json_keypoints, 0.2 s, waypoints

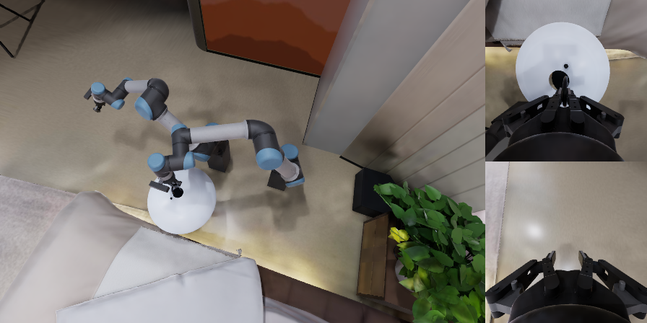R 27 -1104 207, -2 -47 -88, -100 4 0, 50. L 447 -290 399, 3 2 -100, -2 -100 -2, 10. Camera 734 191 1629, -39 -13 -91, -31 95 0
{"right": {"points": [29.4, -1048.3, 312.7, 62.2, -1105.8, 206.6, -7.8, -1103.2, 206.7]}, "left": {"points": [443.6, -291.6, 518.5, 446.5, -304.9, 398.3, 447.1, -274.5, 398.8]}}

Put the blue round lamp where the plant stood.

{"right": {"points": [29.5, -1048.4, 312.7, 62.2, -1105.8, 206.6, -7.6, -1103.1, 206.6]}, "left": {"points": [438.4, -193.8, 527.3, 442.4, -203.6, 407.3, 442.8, -183.6, 407.4]}}
